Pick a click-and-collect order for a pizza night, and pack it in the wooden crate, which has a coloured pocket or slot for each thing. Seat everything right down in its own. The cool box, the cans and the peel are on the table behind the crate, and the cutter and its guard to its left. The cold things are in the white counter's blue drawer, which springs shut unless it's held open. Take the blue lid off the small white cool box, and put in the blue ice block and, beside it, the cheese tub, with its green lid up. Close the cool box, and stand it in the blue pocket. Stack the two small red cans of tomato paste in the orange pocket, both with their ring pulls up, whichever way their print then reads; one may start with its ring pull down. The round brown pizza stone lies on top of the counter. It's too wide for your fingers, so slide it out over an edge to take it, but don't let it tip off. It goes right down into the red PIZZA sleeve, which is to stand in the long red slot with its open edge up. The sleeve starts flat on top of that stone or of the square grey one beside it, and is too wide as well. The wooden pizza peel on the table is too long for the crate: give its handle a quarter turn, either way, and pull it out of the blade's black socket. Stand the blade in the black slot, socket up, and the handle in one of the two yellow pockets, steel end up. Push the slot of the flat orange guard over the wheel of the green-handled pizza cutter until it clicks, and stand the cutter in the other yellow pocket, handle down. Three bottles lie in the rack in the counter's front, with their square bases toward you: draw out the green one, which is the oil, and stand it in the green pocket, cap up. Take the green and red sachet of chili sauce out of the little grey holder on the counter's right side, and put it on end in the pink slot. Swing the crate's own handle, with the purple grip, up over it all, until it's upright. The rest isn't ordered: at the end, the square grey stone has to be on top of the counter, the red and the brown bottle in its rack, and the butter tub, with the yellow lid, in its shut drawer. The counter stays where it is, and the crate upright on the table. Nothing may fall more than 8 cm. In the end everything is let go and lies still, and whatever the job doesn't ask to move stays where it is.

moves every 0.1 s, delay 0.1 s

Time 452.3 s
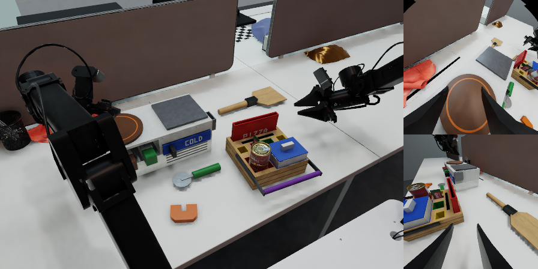C541 R576635431404528502501499600042 L439618404544551574589484458060

L487514504499500496500
L499505501500501497500
L502497499
L501495500
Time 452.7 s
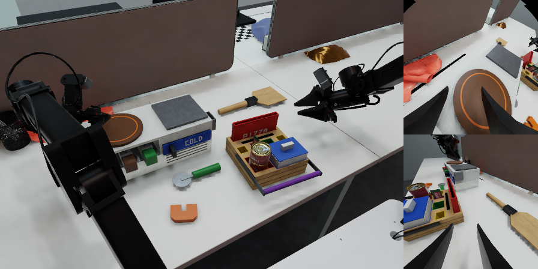C541 R576635431404528502501499600042 L434624405544551574589480460060

L501494500
L501494500
L500495500
L500497500
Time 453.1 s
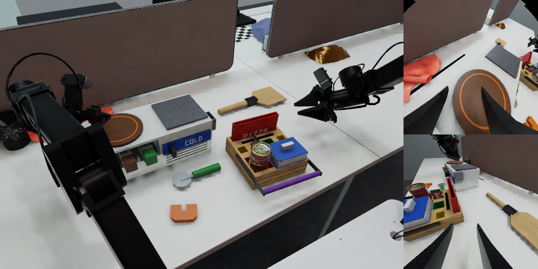C541 R576635431404528502501499600042 L434623405545550574589480459060

hold
hold
hold
hold
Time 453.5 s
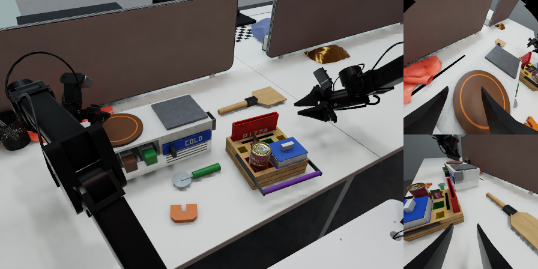C541 R576635431404528502501499600042 L434623405545549574589481459060

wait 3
L500504500
L499509499
L499512500
L498513500
L502508499
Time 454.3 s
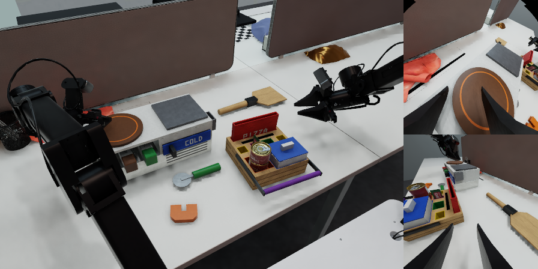C541 R576635431404528502501499600042 L434626405545550574589480459060

L506504498
L510500497
L513499497
L515500496
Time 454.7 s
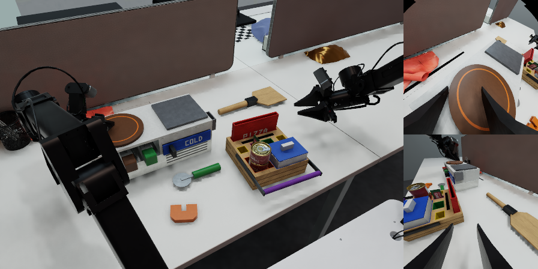C541 R576635431404528502501499600042 L437628403545549575589481459060

L516501495
L516502494
L515502494
L509503496
